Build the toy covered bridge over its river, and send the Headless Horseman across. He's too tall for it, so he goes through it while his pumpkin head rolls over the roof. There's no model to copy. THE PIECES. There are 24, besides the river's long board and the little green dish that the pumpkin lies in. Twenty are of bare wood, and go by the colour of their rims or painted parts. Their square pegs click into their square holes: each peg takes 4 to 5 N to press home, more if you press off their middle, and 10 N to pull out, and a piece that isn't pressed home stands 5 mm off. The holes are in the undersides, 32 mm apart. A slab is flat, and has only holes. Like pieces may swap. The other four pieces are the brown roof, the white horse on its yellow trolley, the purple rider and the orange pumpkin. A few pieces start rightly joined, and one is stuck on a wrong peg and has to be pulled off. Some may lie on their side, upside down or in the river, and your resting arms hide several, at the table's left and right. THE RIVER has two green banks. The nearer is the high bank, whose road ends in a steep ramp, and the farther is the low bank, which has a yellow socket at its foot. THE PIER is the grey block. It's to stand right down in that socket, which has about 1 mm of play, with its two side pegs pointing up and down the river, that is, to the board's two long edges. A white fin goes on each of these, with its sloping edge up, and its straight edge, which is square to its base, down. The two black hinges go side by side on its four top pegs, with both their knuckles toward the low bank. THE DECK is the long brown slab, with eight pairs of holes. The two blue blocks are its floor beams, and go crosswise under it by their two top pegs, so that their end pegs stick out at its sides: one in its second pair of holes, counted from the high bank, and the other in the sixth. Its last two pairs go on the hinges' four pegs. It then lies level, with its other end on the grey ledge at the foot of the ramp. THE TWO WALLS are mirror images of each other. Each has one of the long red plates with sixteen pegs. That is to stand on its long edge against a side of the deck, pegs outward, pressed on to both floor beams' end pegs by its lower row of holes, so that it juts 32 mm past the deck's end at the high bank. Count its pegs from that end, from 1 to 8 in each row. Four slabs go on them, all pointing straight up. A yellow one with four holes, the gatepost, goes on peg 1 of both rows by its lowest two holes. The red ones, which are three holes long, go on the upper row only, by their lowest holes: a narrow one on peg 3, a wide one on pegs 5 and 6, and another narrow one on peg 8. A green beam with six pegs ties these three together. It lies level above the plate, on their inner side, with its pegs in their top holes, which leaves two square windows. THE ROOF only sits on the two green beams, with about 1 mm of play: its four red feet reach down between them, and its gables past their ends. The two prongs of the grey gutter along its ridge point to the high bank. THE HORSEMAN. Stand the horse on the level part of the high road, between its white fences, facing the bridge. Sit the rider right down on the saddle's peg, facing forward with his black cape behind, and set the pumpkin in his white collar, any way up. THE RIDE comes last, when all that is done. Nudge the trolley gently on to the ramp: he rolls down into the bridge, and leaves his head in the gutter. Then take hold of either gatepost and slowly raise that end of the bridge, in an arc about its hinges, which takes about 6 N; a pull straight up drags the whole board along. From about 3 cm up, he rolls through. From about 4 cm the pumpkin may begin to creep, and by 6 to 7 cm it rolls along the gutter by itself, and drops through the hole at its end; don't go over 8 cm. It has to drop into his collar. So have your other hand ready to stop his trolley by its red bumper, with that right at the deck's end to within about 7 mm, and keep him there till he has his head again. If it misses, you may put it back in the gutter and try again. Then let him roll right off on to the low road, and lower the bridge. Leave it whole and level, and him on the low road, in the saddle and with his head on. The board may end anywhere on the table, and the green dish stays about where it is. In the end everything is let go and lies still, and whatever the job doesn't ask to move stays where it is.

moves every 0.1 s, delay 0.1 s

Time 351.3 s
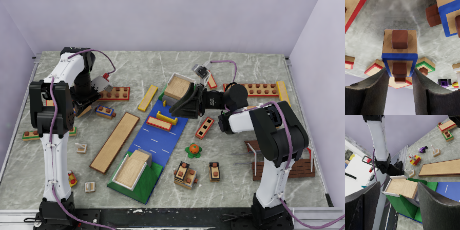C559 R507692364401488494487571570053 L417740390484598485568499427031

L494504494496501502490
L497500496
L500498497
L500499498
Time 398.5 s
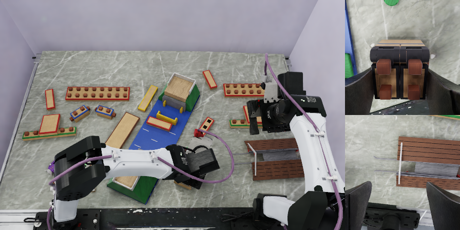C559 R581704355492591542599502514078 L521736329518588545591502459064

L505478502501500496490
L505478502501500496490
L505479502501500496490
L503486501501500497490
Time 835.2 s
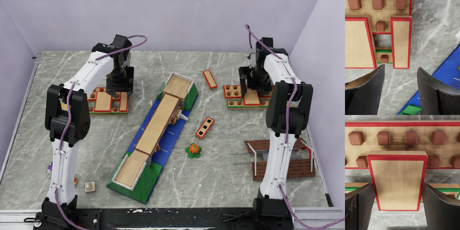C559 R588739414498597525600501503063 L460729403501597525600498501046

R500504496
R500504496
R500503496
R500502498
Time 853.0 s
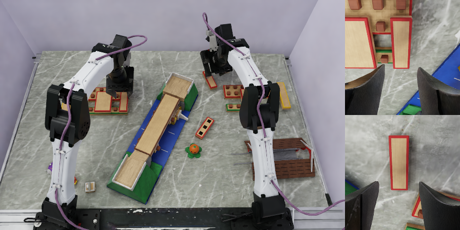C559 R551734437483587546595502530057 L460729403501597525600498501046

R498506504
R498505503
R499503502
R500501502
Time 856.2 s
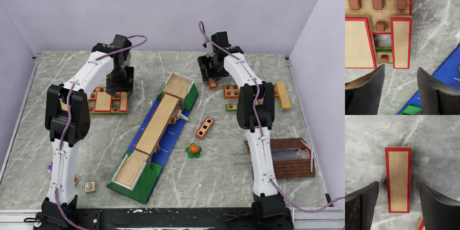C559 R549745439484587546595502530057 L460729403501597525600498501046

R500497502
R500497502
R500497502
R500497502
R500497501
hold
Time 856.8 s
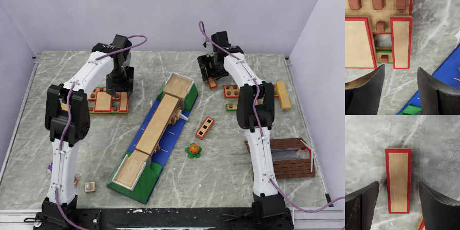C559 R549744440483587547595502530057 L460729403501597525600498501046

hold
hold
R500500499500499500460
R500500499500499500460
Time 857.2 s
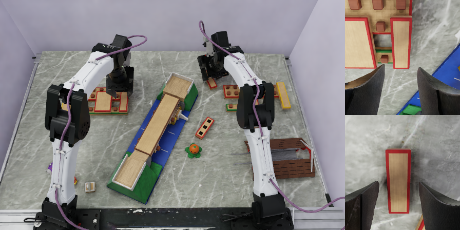C559 R549744440483587547595502530046 L460729403501597525600498501046

R500500499500499500460
R501500499500500500470
R501500499500500500470
R501500499500500500470
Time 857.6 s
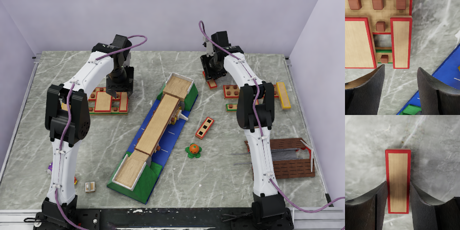C559 R549744440483586547595502530031 L460729403501597525600498501046

hold
hold
hold
hold
R502487496
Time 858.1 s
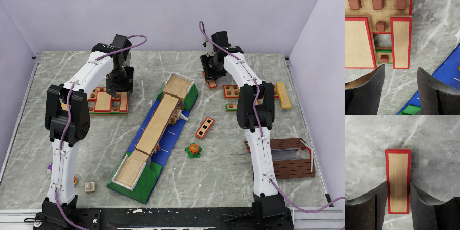C559 R549745440483586548595502530031 L460729403501597525600498501046

R504474493499501499490
R510465488501505500490
R516457483503508500490
R522455476504511501490
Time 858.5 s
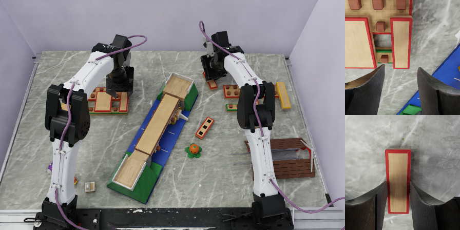C559 R550744436485588544596502529031 L460729403501597525600498501046

R527455479507513502490
R531461480508515502490
R533470478508516502490
R525478486507513501490
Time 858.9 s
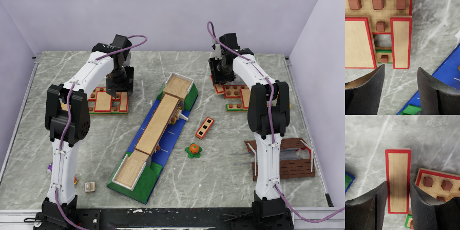C559 R558735425489588547598502519031 L460729403501597525600498501046

R521481486507511501490
R518481490507510501490
R519484485506510501490
R517482492506509501490
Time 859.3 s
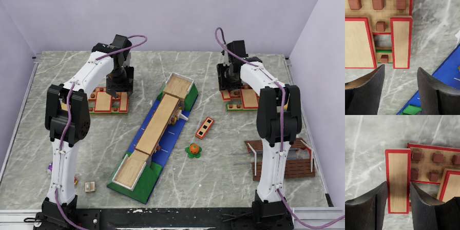C559 R563735417493588548599502511031 L460729403501597525600498501046

R514485497506507501490
R510490501505505501490
R508496499503504500490
R508497499502504500490
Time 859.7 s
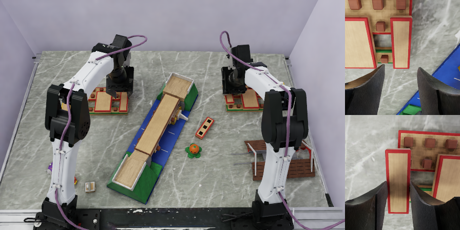C559 R566735414494587549600502508031 L460729403501597525600498501046

R507494500503504500490
R508492501503504500490
R508492501504504500490
R508492500503503500490
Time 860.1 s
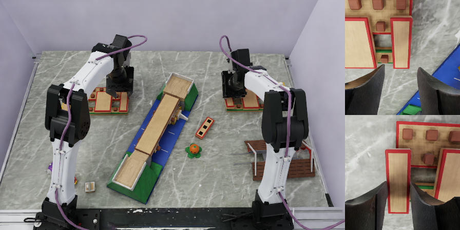C559 R566738412495587548600502507031 L460729403501597525600498501046

R508492501503503500490
R507491502502503500490
R507491502502503500490
R506491502502503500490
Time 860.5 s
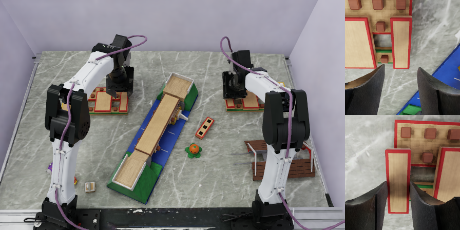C559 R567738412495587549600502507031 L460729403501597525600498501046

R506491502502503500490
R506491502502503500490
R506491502502503500490
R504492502
R501495501
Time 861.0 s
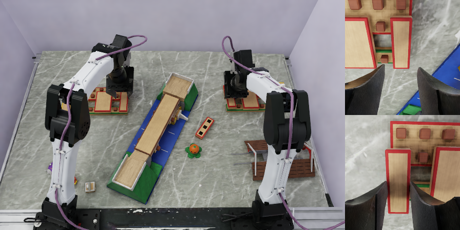C559 R568736412496586551600502504031 L460729403501597525600498501046

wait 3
R499503501
R500504501
R500505501
R500506502
R500506502
R500506502
R500506502
R500505502
R500505502
R500505502
R500505502
R500505501
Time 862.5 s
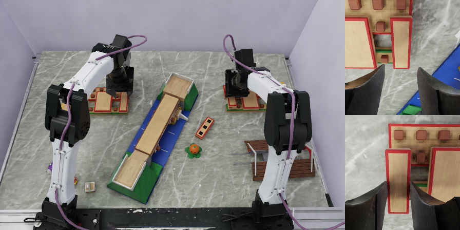C559 R568735412497585552600502503031 L460729403501597525600498501046

R500505500
R500503500
hold
hold
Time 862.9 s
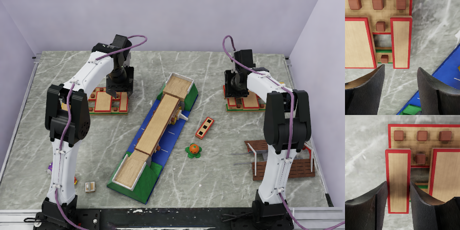C559 R568737413497586551600502503031 L460729403501597525600498501046

hold
R500502500
R500503500
R500504500
R500504499
R500506496498500499490
R500509494496500499490
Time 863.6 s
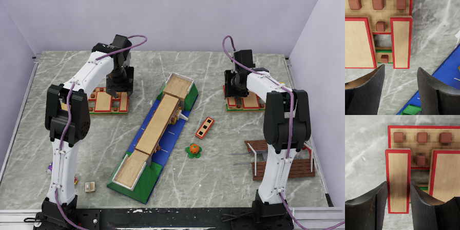C559 R568737413497585552600502503031 L460729403501597525600498501046

R501512492495500499490
R501513490495500499490
R501512490495500499490
R501514488494500499490
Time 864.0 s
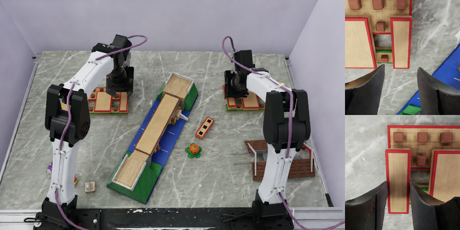C559 R568738413497586552600502503031 L460729403501597525600498501046

R501517487493500499490
R501518486493499499490
R501517486493499499490
R501517486493500499490
R501517486493500499490
R501517486493500499490
R501517486493500499490
R501517486493500499490
R501517486493500499490
R501517487493500499490
R501512487494499500490
R500508488496499500490
R500510485494499500490
R501511483493499500490
R500513480492499500490
R500515478490499499490
R500515478490499499490
R500516475489499499490
R501518473488499499490
R500518473488499499490
R501519473488499499490
R501521472488499499490
R502521474488499499490
R502521476489500499490
R502521476489500499490
R502521476489500499490
R502521476489500499490
R502521476489499499490
R502521476489499499490
R501521475489499499490
R502521476489499499490
R502521476489500499490
R501508488494500500490
R500495500499499500490
R499495498500499500490
R499496497501499499490
R499496497
R499496496
R499496496
R499496496
R499497496
R499497496
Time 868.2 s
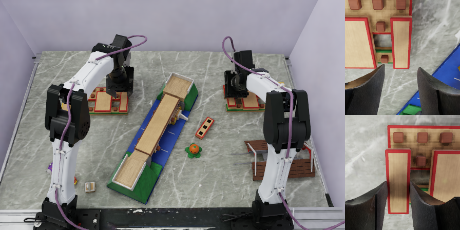C559 R568738413497585552600502503031 L460729403501597525600498501046

R499496497
R499497496
R499497496
R499497496
R499497497
R499497497
R499497497
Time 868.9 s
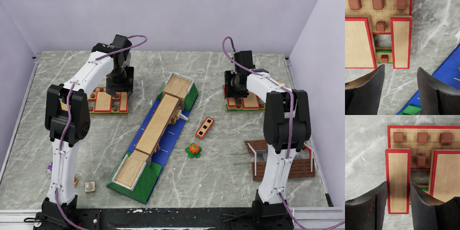C559 R568738413497585552600502504031 L460729403501597525600498501046

R499496496
R499495495
R499495495
R500495496
R500492499
R500490501
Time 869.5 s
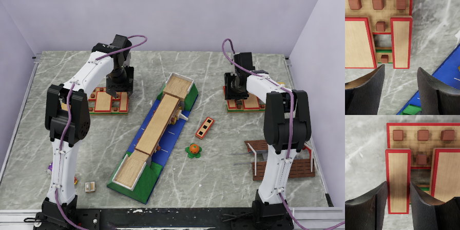C559 R569739411497586551600501504031 L460729403501597525600498501046

R500490502
R500490502
R500490501
R500490502
R500491503
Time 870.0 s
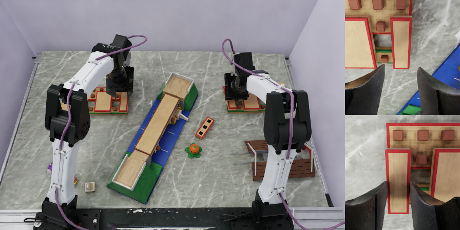C559 R569739410497587550600501505031 L460729403501597525600498501046

R499492505
R499493506503501501490
R499494507503501501490
R499495507
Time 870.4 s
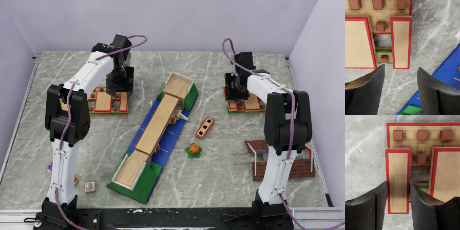C559 R569738410497587550600500504031 L460729403501597525600498501046

R499496507
R499497505
R499499504
R499499503
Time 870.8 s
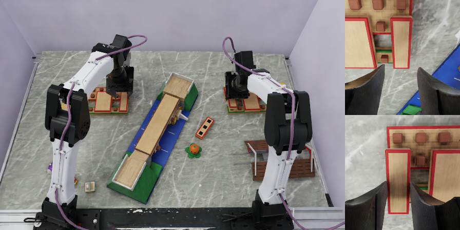C559 R569737411498586551600501504031 L460729403501597525600498501046

R499499503
R499499503
R499500502
hold
hold
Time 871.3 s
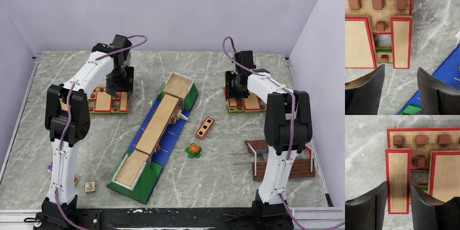C559 R569736412497585552600501504031 L460729403501597525600498501046

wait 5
R501502496
R502503493499499500490
R502503493
R501504493
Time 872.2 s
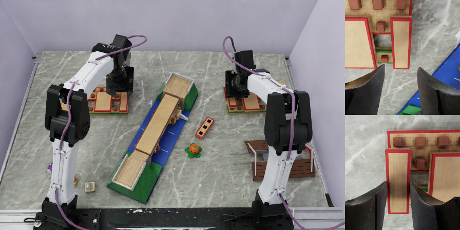C559 R569736412497585553600501504031 L460729403501597525600498501046

R500505494
R500506494
R500506493
R500506493
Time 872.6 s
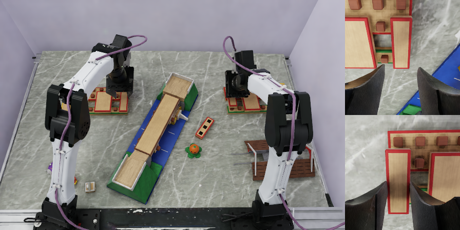C559 R569736412497585553600501504031 L460729403501597525600498501046

R500505494
R500503497
hold
hold
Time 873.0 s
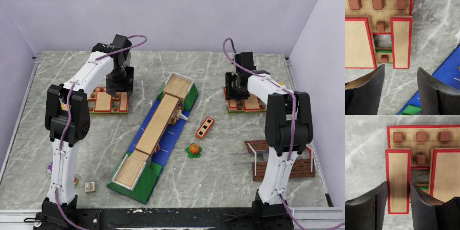C559 R569737410497586552600501504031 L460729403501597525600498501046

hold
R500501499
R501502498
R501502498
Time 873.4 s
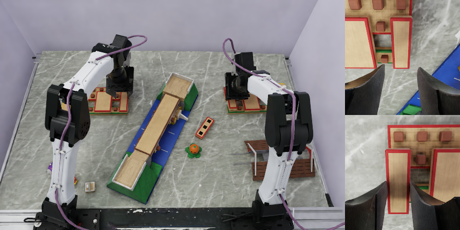C559 R569737410497586551600501505031 L460729403501597525600498501046

R500502499
R500504499
R501506498499500500490
R501506498
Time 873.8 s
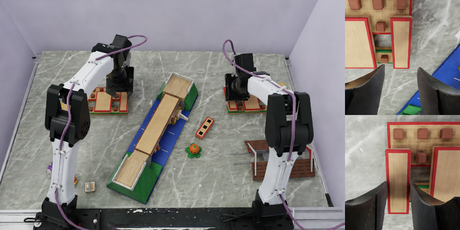C559 R569738409497585552600501505031 L460729403501597525600498501046

R501509496497500500490
R501511494496500500490
R501512493496500500490
R501514492495500500490
R501516490494500500490
R501517489493500500490
R502517489493500499490
R501517489493500500490
R502517489493501500490
R502517489493501500490
R502517489493501500490
R501517490494501500490
R501516490494501500490
R501516490494501499490
R502508496497500500490
R503502502501500500490
R503500504
R504499506503500500490
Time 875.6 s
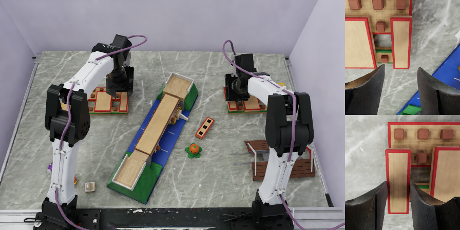C559 R569738409496585552600501506031 L460729403501597525600498501046

R504498508503500499490
R505497509504501499490
R505497510505501498490
R506497511505501498490
R505500507503501498490
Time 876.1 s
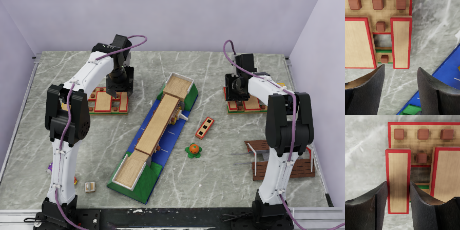C559 R569738410496585552600501506031 L460729403501597525600498501046

R503503504501500499490
R502501503
R502500501500500499490
R503502499
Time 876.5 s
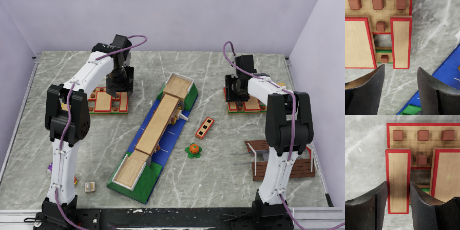C559 R569739409496585552600501506031 L460729403501597525600498501046

R502504497498500499490
R502506494497500499490
R502507493496500499490
R502507493496500499490
R502507493496500499490
R502507493496500499490
R502507493496500499490
R502507493496500499490
R502507493496500499490
R502507493496500499490
R502507493496500499490
R503512489494500499490
R503518487493500499490
R503521487492500499490
R503525485491500499490
R503529484490500499490
R504531482489500499490
R504533481488500499490
R504534480487500499490
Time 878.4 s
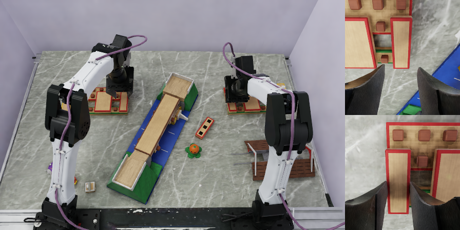C559 R569741409495586551600502506031 L460729403501597525600498501046

R504536478486500499490
R504537477486500499490
R504537477486500499490
R504536478487500499490
R504536478487500499490
R504536477487500499490
R504536477486500499490
R504536477486500499490
R504536477486500499490
R504536478487500499490
R504535478487500499490
R504535478487500499490
R504536477487500499490
R504536477487500499490
R504536477486500499490
R504536477486500499490
R504536477486500499490
R504536478487500499490
R504535478487500499490
R504535478487500499490
R500500500500500500490
hold
R500501499
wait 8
R500501499499500500516 L509489494500502501511
R500501499499500500516 L517479487500504501511
R500501499499500500515 L520475485500505501508
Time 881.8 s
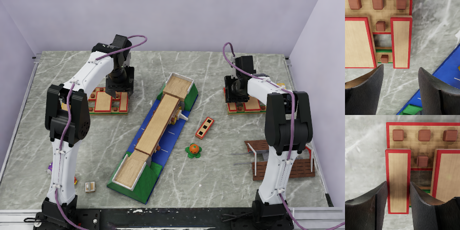C559 R569742408495587549600502506044 L461729402501597524600499501056

R500496503 L529467484503507501500
R500492506503500500500 L533461484505508500500
R500493506503500500500 L535456484507508500500
R500493506503500500500 L527461489507506499500
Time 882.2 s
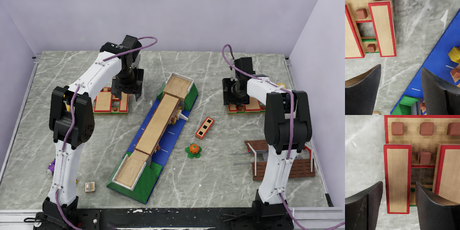C559 R569743408496588548600501507046 L470724398503597524600499492057

R500493506503500500500 L529465489508505499500
R500493506503500500500 L530470488508506499500
R500493505503500500500 L537470486508507499500
R500493505503500500500 L532473488507506499500
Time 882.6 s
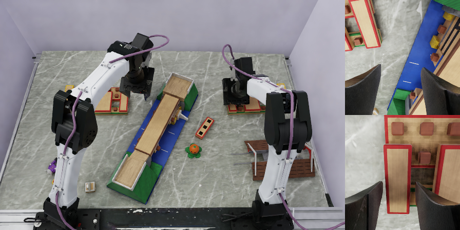C559 R569743408496588548600501507046 L480718394505596528599499484057

R500487500502500500500 L535474488508506498500
R501481496500500500500 L534476488508506498500
R501475491 L539477486509507497500
R501474491499500500500 L535478489509507497500
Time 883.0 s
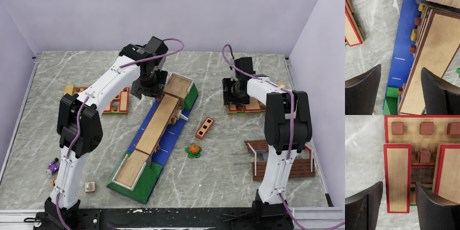C559 R569742407496588547600501507046 L490715390508595531597500476057

R503469488 L538479490510507496500
R504466487500501500500 L539481492511507495500
R506463485 L543483491511508495500
R506467488 L538484492510506495500
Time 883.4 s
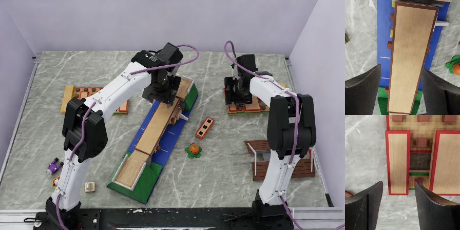C559 R570735402496589545600501506046 L501714386512593534594500467057

R510469483500502500500 L539489491509507495500
R514471476499503500500 L539493492509506494500
R517470469498504500500 L543497491510507494500
R515475472498503500500 L537499492508506495500
